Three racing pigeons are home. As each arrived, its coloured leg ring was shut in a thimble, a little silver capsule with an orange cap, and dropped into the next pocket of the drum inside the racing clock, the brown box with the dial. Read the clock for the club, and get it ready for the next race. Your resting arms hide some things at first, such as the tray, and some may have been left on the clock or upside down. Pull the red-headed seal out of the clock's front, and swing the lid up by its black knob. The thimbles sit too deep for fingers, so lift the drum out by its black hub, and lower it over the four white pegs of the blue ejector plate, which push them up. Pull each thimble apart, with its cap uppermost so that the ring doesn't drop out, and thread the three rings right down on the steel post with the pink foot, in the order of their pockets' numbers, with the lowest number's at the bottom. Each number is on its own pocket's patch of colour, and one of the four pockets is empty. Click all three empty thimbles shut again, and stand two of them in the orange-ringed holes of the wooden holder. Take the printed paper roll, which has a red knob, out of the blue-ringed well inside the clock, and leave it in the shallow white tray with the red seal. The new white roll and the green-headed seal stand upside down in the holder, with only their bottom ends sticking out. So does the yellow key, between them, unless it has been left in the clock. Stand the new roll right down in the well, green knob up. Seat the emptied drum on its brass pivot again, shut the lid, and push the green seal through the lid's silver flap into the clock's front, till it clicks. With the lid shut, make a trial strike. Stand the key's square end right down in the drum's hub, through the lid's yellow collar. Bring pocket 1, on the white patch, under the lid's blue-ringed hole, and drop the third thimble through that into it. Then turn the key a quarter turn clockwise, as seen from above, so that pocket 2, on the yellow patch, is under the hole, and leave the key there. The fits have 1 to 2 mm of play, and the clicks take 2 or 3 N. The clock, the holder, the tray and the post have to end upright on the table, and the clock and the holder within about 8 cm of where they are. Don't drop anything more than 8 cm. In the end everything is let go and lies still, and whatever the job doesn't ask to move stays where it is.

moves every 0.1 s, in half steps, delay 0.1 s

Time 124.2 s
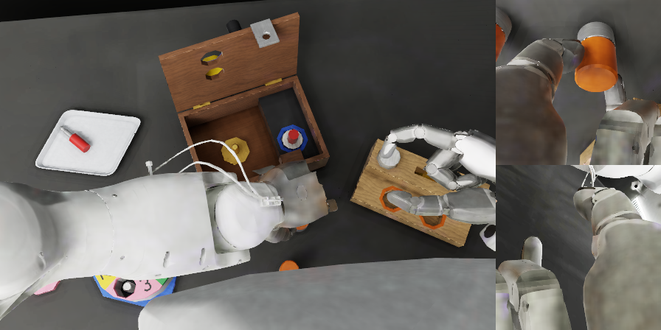C574 R544662294406531488511495401042e635603234 L522715290502600501577498564025e446609262

L500500497500498500516
L500500497500498500516
L499500501499500501513
L499500501
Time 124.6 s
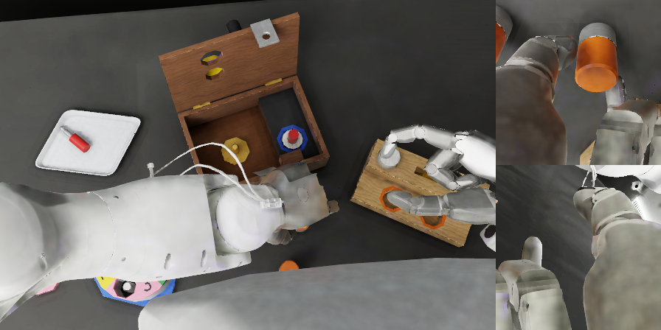C574 R544662294406531488511495401042e635603234 L522716290502600501577498564035e446609262

hold
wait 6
L500486500
L500472500
L497462503
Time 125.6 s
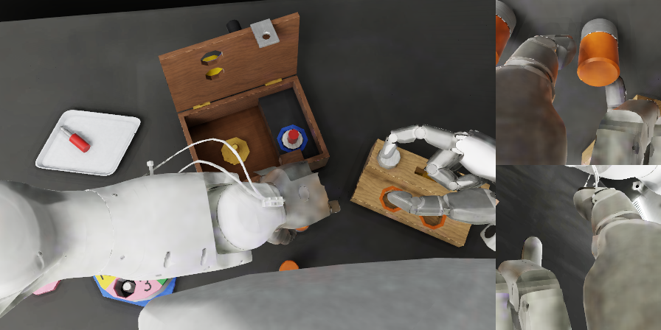C574 R544662294406531488511495401042e635603234 L522711290502600500577499564035e444606262

L497456503
L496458504
L496460504
L491424506500496497500
